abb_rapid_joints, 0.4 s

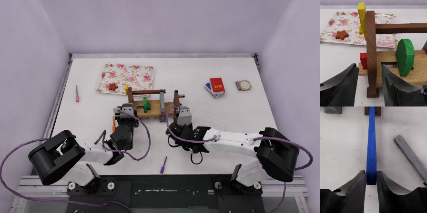R joints 61 83 44 -22 34 46, 213 -75 59, 69 7 -72, 10 -100 0, 14. L joints -49 80 14 66 -51 -1, 301 156 138, 100 2 0, 2 -100 0, 38. Camera -189 24 952, 53 -1 -85, 0 -100 0
T_ROB_R: MoveAbsJ [61.2,83.1,43.9,-21.8,34.2,46.1], vmax, fine, tool0;
T_ROB_R: g_MoveTo 14.3;
T_ROB_L: MoveAbsJ [-49.5,80.4,14.0,65.7,-50.6,-0.6], vmax, fine, tool0;
T_ROB_L: g_MoveTo 37.6;

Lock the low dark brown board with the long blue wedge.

T_ROB_R: MoveAbsJ [59.6,84.1,43.3,-19.5,34.9,44.9], vmax, fine, tool0;
T_ROB_R: g_MoveTo 0.0;
